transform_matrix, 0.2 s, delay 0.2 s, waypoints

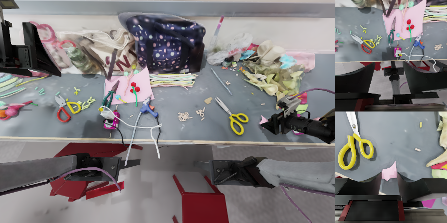R 220 -501 42, 59 27 -76, 50 -86 8, 47. L 270 363 317, 49 -1 -87, 1 -100 1, 87. Camera 46 -14 549, 40 2 -92, 2 -100 -1
right matrix: 0.631 0.504 0.589 0.220 0.434 -0.859 0.271 -0.501 0.643 0.085 -0.761 0.042; gripper: 0.047
left matrix: 0.873 0.008 0.488 0.270 0.012 -1.000 -0.005 0.363 0.488 0.010 -0.873 0.317; gripper: 0.087

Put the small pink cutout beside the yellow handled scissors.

right matrix: 0.631 0.504 0.589 0.220 0.440 -0.859 0.263 -0.500 0.639 0.093 -0.764 0.041; gripper: 0.040
left matrix: 0.872 0.008 0.489 0.270 0.012 -1.000 -0.005 0.363 0.489 0.011 -0.872 0.318
